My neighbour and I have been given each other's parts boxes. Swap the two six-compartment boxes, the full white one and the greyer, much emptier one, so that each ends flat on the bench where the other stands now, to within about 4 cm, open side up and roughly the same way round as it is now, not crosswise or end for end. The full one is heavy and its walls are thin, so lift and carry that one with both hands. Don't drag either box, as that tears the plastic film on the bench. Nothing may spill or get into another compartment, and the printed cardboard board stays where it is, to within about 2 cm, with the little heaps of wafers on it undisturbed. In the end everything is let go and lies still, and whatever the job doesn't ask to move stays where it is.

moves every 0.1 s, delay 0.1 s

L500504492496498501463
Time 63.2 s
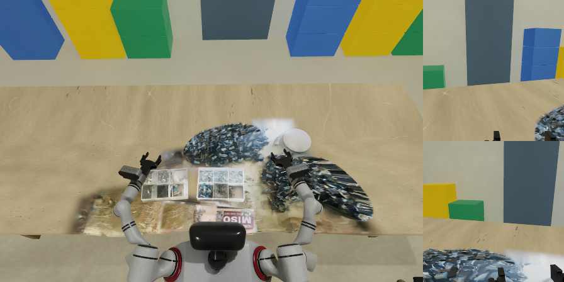C558 R585785412473524593596497528063e587777287 L423788411525526593596500474063e429779288

L501508485492496501463
L502514476487495503475
L502518470484493503493e496501483
L501519468483493504500e492500485
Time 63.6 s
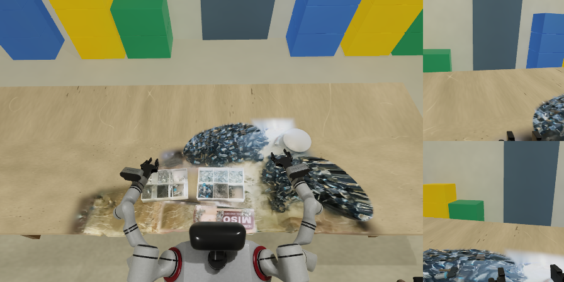C558 R585785412473524593596497528063e587777287 L425792403518542589598496482027e430779286

L499520466482493505500
L498518467483492504500
L502517468483493503500
L503516469483493503500e485494507
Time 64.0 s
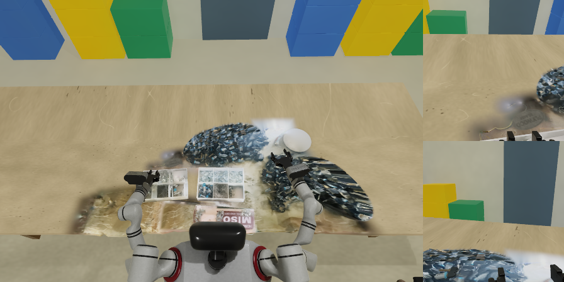C558 R585785412473524593596497528063e587777287 L424800388506564577600498494027e428779284

L503514471484494503500e480492508
L499509481490497504500
L499507486492497503500
L501508484491496502500
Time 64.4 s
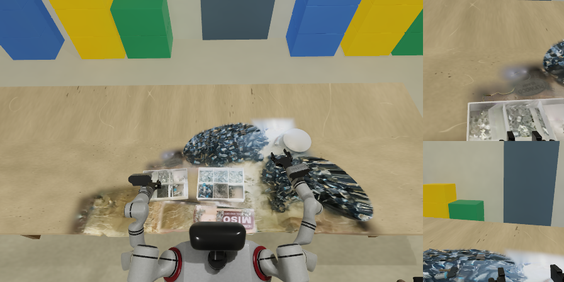C558 R585785412473524593596497528063e587777287 L425805379498577564600501502027e424777287

L501506485492497502500e487493508
L501505488494498501500e484492506
L499503493496499501500
L500502494497499501500
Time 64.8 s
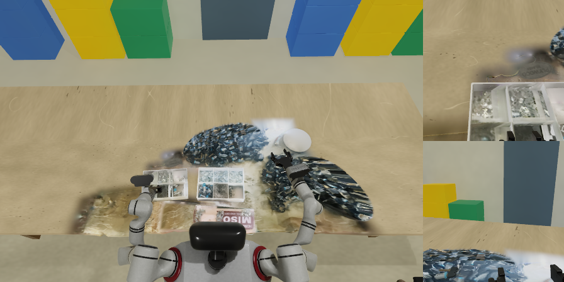C558 R585785412473524593596497528063e587777287 L425808374495582557600503506027e421775290

L501502494497499501500
L500503493496498501500e491495505
L501502494496498501500e490494505
L500502494496499501500
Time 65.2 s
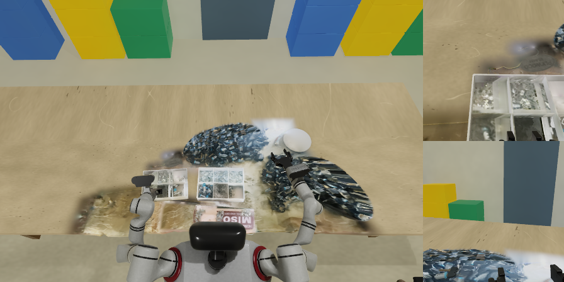C558 R585785412473524593596497528063e587777287 L425809371492585552600504508027e419774291

L500503494497499501500
L500502496
hold
hold
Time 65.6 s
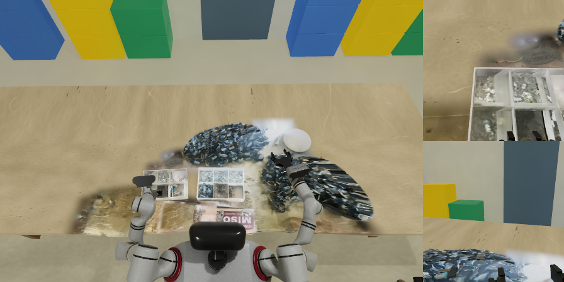C558 R585785412473524593596497528063e587777287 L425810369491586550599505509027e419774291

hold
L499507504504500500500
L499515508508501500500
L497520510508500500500
L496520511507499501500e498502472
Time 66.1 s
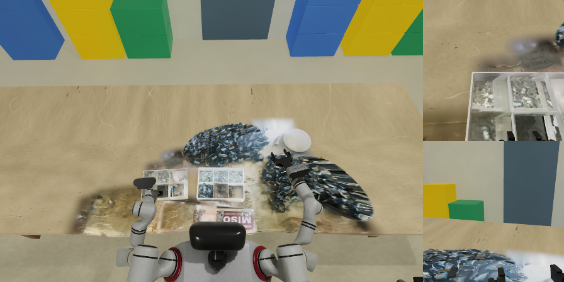C558 R585785412473524593596497528063e587777287 L425814373492582557600505508027e420776284

L497517510506500501500e493498478
L496513508505501501500
L496509505504500501500
L498508504
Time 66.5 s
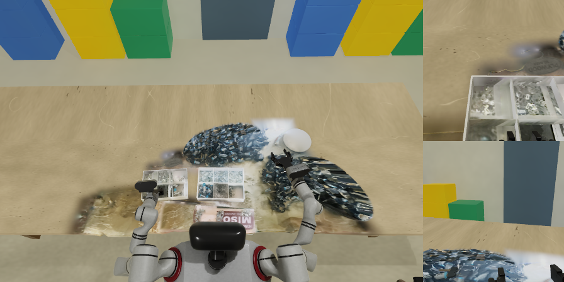C558 R585785412473524593596497528063e587777287 L425819377491577564600505508027e419776277

L499507504e490495501
L498506505e488494503
L498505506
L499505505
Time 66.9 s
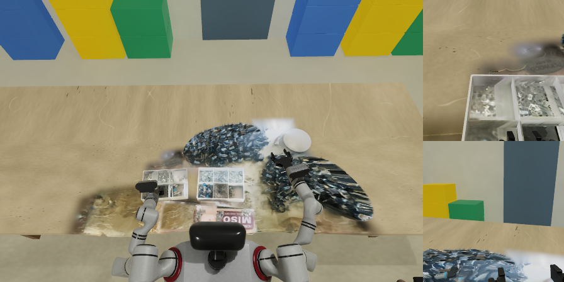C558 R585785412473524593596497528063e587777287 L424822378491577564600505508027e418776277

L499505505
L500503504
L500501502e494497502
Le494497502
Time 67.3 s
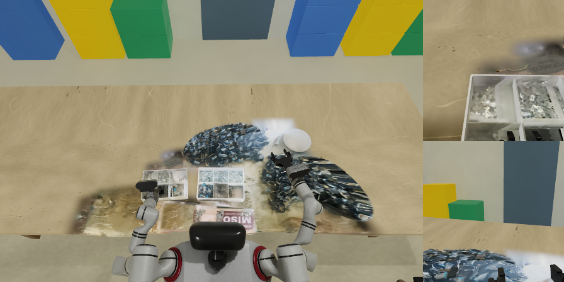C558 R585785412473524593596497528063e587777287 L424824379491577564600505509027e418775278

hold
hold
hold
L500500501500500500474
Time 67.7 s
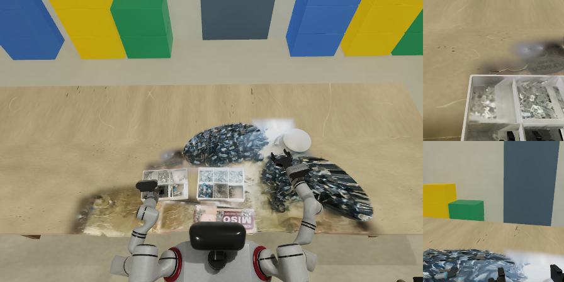C558 R585785412473524593596497528063e587777287 L424824379491577564600505509027e417775278

L500500500500500500474
L500500500500500500485
hold
hold
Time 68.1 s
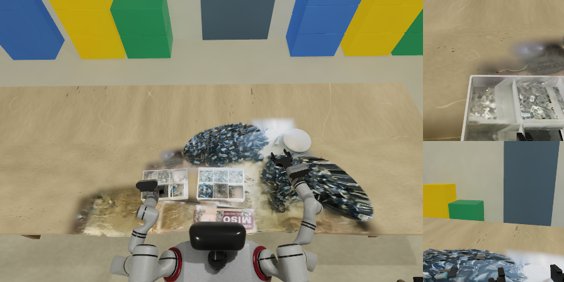C558 R585785412473524593596497528063e587777287 L424824380491577564600505508002e416775278

hold
L500496500
L500492500
L500485501
L500479502
L500481502
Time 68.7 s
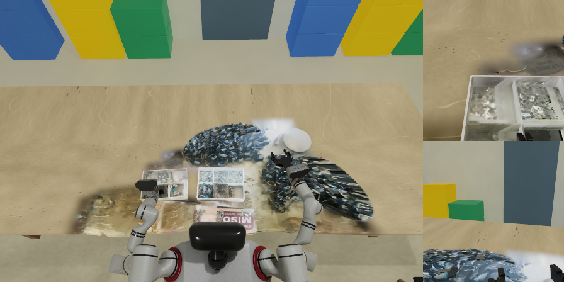C558 R585785412473524593596497528063e587777287 L424819379491577563600505508002e415774279

L500485502
L500491502
L500495502e495497503
L500498501e496497501
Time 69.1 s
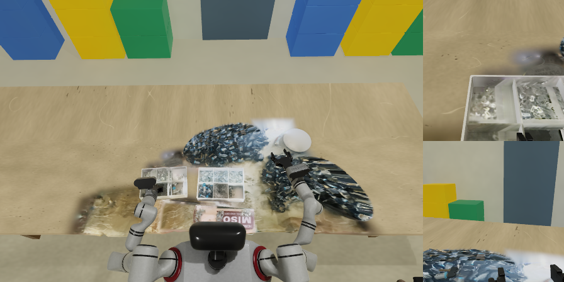C558 R585785412473524593596497528063e587777287 L423816379491577563599505509002e414773281

L501498502
L502497502
L501497502
L500498502
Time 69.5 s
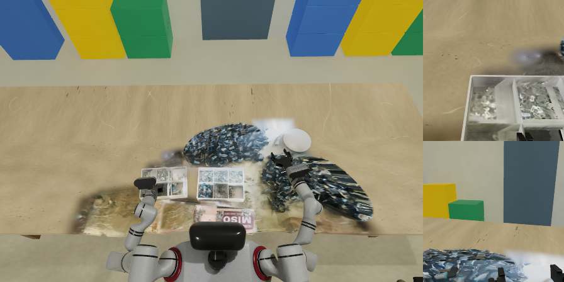C558 R585785412473524593596497528063e587777287 L424816379491577563600505508002e413772282

hold
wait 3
L498500506
L495500512
L492499523
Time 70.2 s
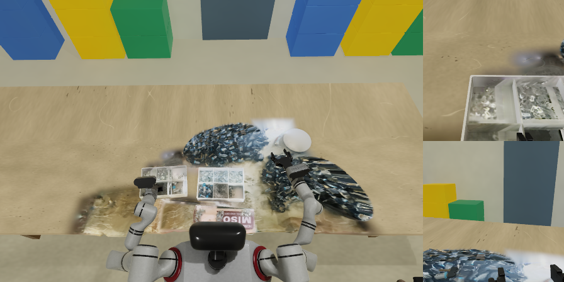C558 R585785412473524593596497528063e587777287 L423816382491577563599505509002e412772284

L489499532
L493498523
L494498523
L491501529
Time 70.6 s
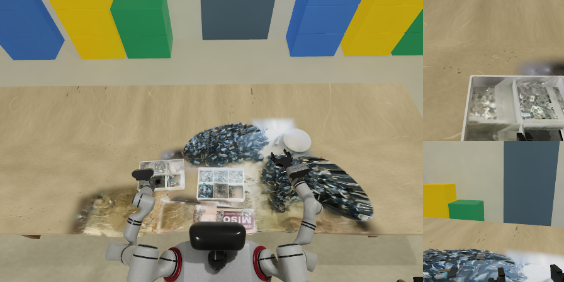C558 R585785412473524593596497528063e587777287 L420816392491577563600505509002e411769293

L487498535
L489497535
L490498534
L489497535
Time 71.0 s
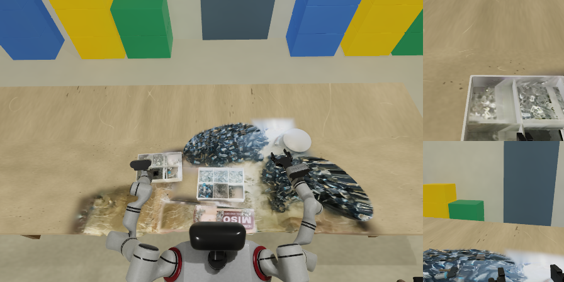C558 R585785412473524593596497528063e587777287 L414817406490577563599505509002e411765303

L489497536
L490497535
L491498533
L495497522
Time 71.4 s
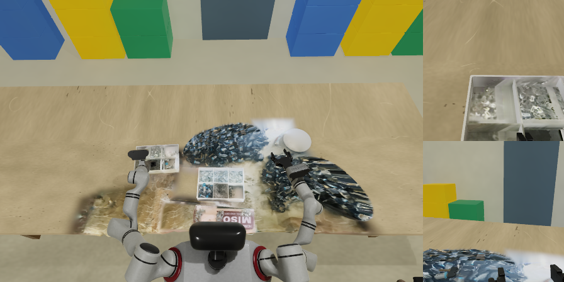C558 R585785412473524593596497528063e587777287 L409817419490577563599505509002e413759313

L497502516
L496508514
L495509513
L498505513
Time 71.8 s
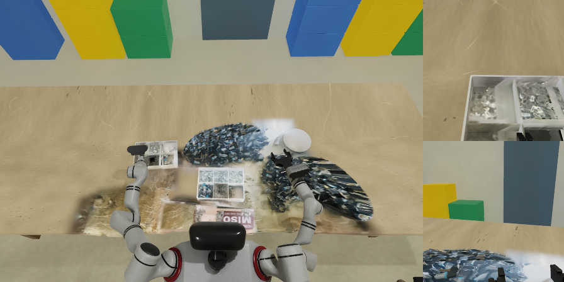C558 R585785412473524593596497528063e587777287 L407819425490577563599506509002e416755319

L499504511
L500502506
L501502503
L501505501
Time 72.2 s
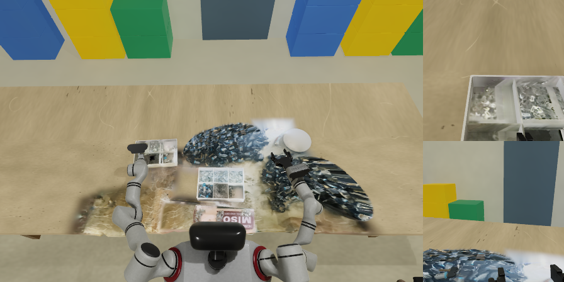C558 R585785412473524593596497528063e587777287 L406821428490577564599505509002e418754322

L502508500
L502508500
L501507500
L501504500
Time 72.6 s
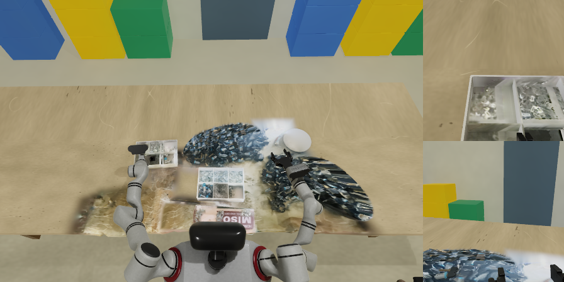C558 R585785412473524593596497528063e587777287 L406823428490577564599505509002e418754322

L501502500
L501502499
L501502499
L501502499
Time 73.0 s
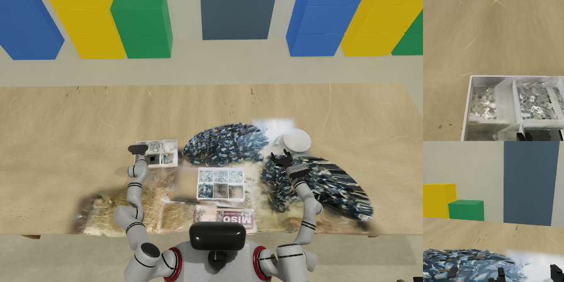C558 R585785412473524593596497528063e587777287 L406823429491576564599505509002e419754322

L501502499
L501502499
L501502499
L501502499
L501502499
L501501499
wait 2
L500501499
R500500500500500500462 L500501499500500500525
R500500500500500500462 L500501499500500500525
R500500500500500500475 L499500499500500500519
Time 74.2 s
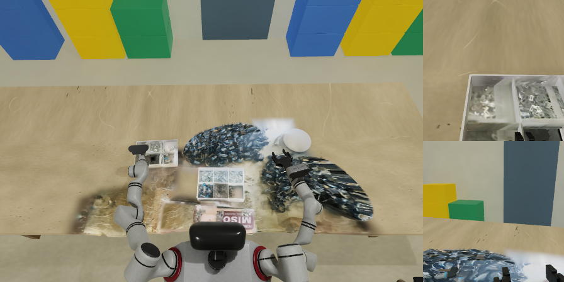C558 R585785412473524593596497528032e587777287 L407824428491577564600505508022e419754322

R500500500500500500494 L498498501
L498499501
L498499501
hold
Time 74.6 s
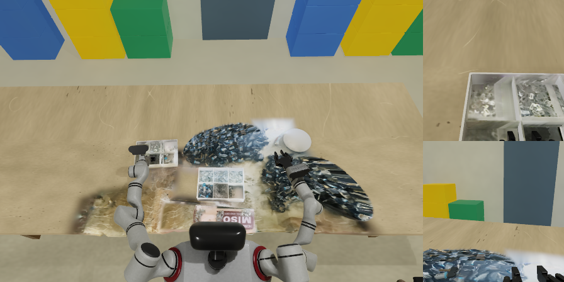C558 R585785412473524593596497528026e588777287 L407824428491577564600505508026e418754322

R495503494499496498500 L500494496
R490505488497492496500 L501490492
R486509481495489494500 L500483484
R483510478495486492500 L501478477498500500500
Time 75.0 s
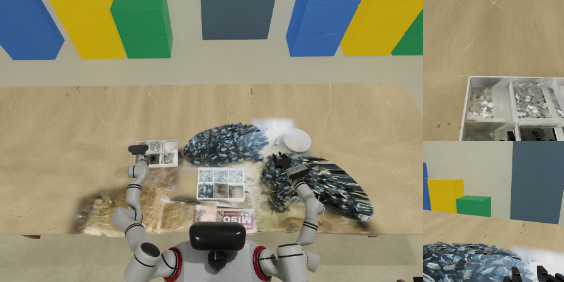C558 R581787408465529589592494538026e590776286 L408819425492576564600504508026e416755319

R489507485496491495500 L499486484
R491506486496492496500 L504488483497500500500
R486508482496489494500 L513484478496501499500
R488507484496490494500 L513484483
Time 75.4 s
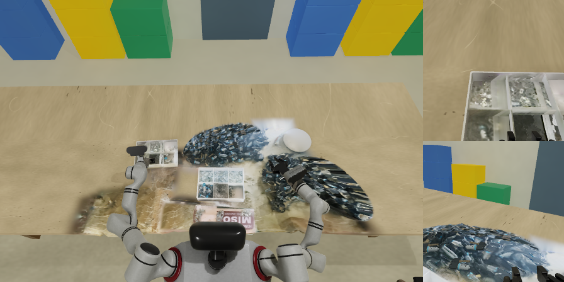C558 R575790401455538581585490552026e595773285 L411811418493578562600504507026e412757315

R489507485496491494500 L518493485497501500500
R487507483496489494500 L527497486496501499500
R487505484497489495500 L529498488497502499500
R487506484496490495500 L531498491498502500500
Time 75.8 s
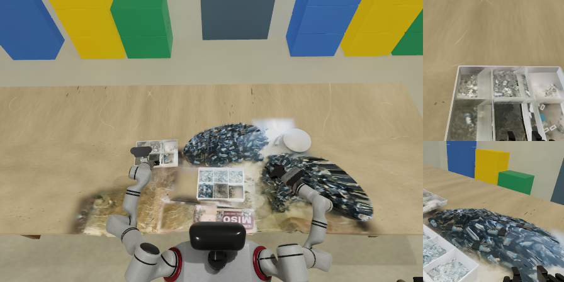C558 R570793394447546572575487564026e599770286 L420809412494581559600503505026e412757314

R485508482496489494500 L533500490497502499500
R487506485496490494500 L532500492497502499500
R487505485496490494500 L530500492497501499500
R485506483496488494500 L534500490497502499500
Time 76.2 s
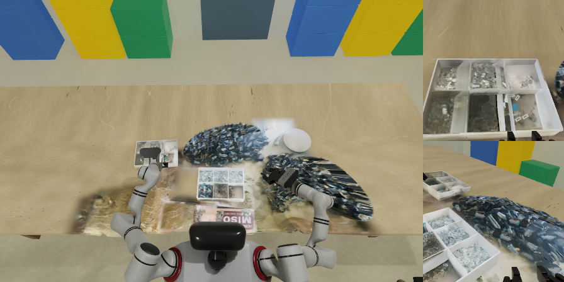C558 R565796387442554560564486575026e603767288 L432809408496583555600502504026e416758317

R487506484497489495500 L532500492497502500500
R488506484497490495500 L531500492497502500500
R486508482496489494500 L534499491497502499500
R487506484496490494500 L531500491498502499500e517504506
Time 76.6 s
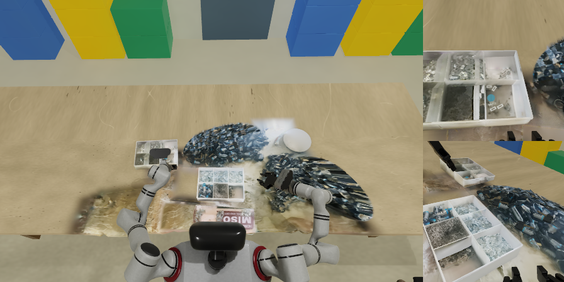C558 R559799380437562547550486585026e605764291 L445809404498586551600501502026e422759320

R487505485496490494500 L531500492498502499500e518504506
R487507483496488494500 L534500490497502499500
R488506484497489494500 L532499492497502499500
R488506484496490494500 L532499492497502499500
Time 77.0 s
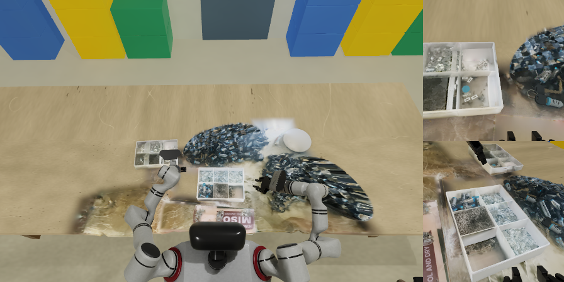C558 R553802373436569534536487593026e606762296 L458809400501588548600499499026e429760322

R486507483496489494500 L533500491497502500500
R488506485497490495500 L531500491497502500500
R489505486497491495500 L526500492
R490505487497491495500 L522500494498501499500
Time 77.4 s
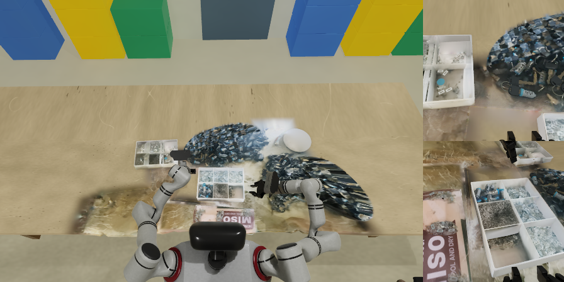C558 R548805367438576521521491597026e606760300 L469809397502589545600499498026e435759325

R491504489497492496500 L520500494e506494506
R493504491498494497500 L515500495499501500500e503494506
R495503494499496497500 L510500497
R496502494499496497500 L508500499499501500500
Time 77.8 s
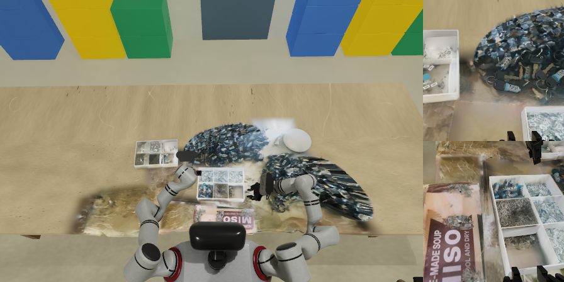C558 R545806363440579513512493599026e605758304 L476809395503590544600498497026e438757327

R495502494499496498500 L508500498
R496502494498496498500 L507500498
R496502495498496498500 L507500498
R495502495499497498500 L506500498
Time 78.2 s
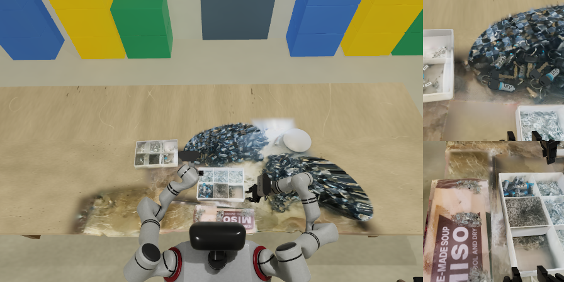C558 R543807361442581508506495600026e604758306 L478809394503590543600498496026e439757328

R496502495499497498500 L506500498499500500500e499495504
R498501497 L503500498e498495503
hold
hold
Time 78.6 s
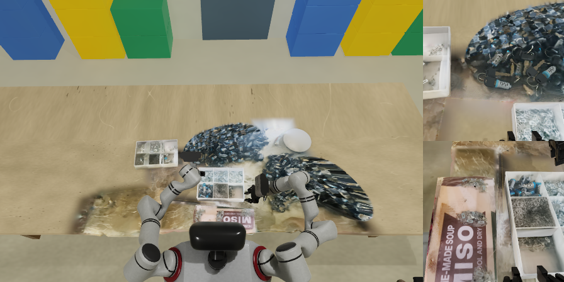C558 R542808359443582506504496600026e603757308 L480809393503591542600498496026e440756329

hold
R494507500 L500506505
R488513501 L501513510
R483518502 L501518511
R483519502 L502519510
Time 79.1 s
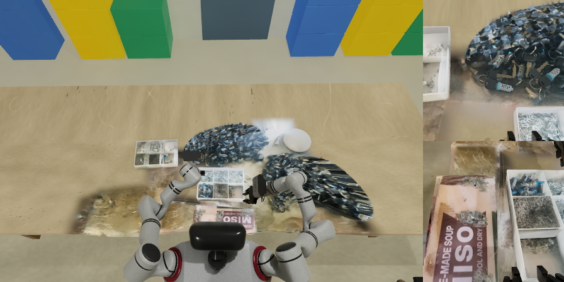C558 R539812360443582505504496600026e601759308 L480813397503591542600498497026e440756328

R486516501 L502517509
R489513502 L501514507
R491510502 L501510505
R492508501 L502508504
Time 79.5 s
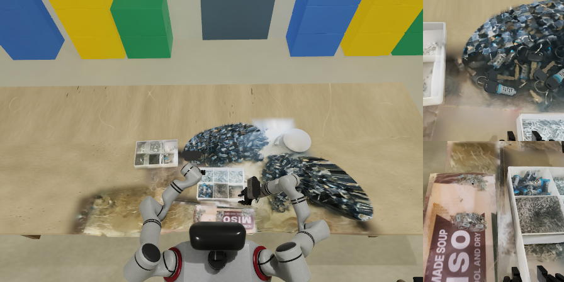C558 R534818360443582505504496600026e598762308 L480819400503591542600498497026e441756328

R494507501 L502507503e497496503
R495506501 L502506503e497496503
R495506501 L500505504
R495506500 L500506503
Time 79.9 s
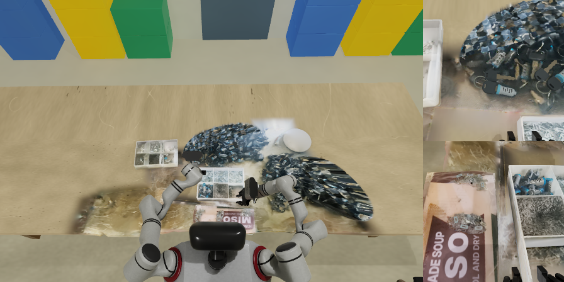C558 R532821361443582505504496600026e597764308 L480822401503591542600498497026e441756329

R495506500 L501506502
R497504501 L501505501
R499502500 L501502501
hold
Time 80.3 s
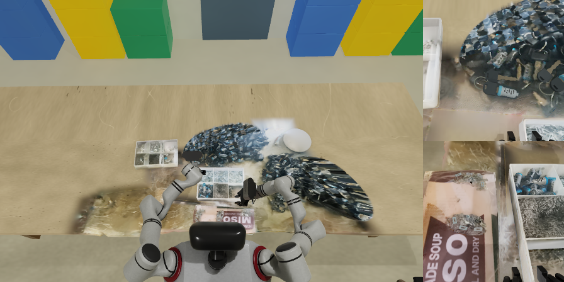C558 R531822361443582505504496600026e596764308 L480823402503591542600498497026e442756329

hold
hold
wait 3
R500500500500500501473 L500500500500500500474
R500500500500500501473 L500500500500500500474
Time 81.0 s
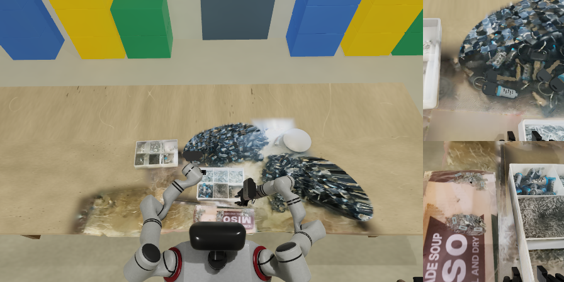C558 R531822361443582505503496600014e596764308 L480823402503591542600498497015e442756329

R500500500500500500486 L500500500500500500485
hold
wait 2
R500495500 L500495500
R500490500 L500491500
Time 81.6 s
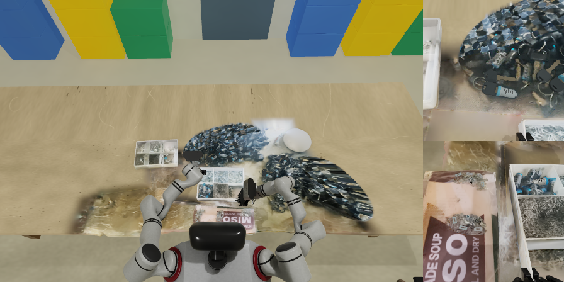C558 R531822360443582505504496600002e596764308 L481823402503591542600498496003e442755329

R500482502 L499482501
R500475504 L499474503
R499477504 L499476503
R500482503 L499482503
